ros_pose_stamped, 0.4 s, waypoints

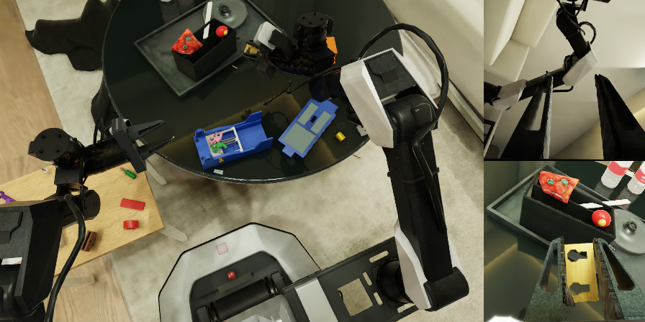R 610 -244 164, 77 57 -28, 63 -71 31, 22. L 447 10 216, 0 -100 1, 52 1 86, 35. Camera 157 -33 742, 31 -13 -94, -39 -92 0
right_pose: {position: {x: 0.6102, y: -0.2437, z: 0.1639}, orientation: {x: -0.711, y: -0.368, z: -0.592, w: 0.092}}
right_gripper: {position: 0.0222}
left_pose: {position: {x: 0.4468, y: 0.0101, z: 0.2158}, orientation: {x: 0.679, y: 0.190, z: -0.189, w: 0.683}}
left_gripper: {position: 0.0351}

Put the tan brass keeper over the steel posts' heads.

right_pose: {position: {x: 0.5550, y: -0.1346, z: 0.1993}, orientation: {x: -0.528, y: -0.539, z: -0.641, w: 0.140}}
right_gripper: {position: 0.0096}
left_pose: {position: {x: 0.4477, y: 0.0098, z: 0.2182}, orientation: {x: 0.678, y: 0.189, z: -0.183, w: 0.687}}
left_gripper: {position: 0.0359}
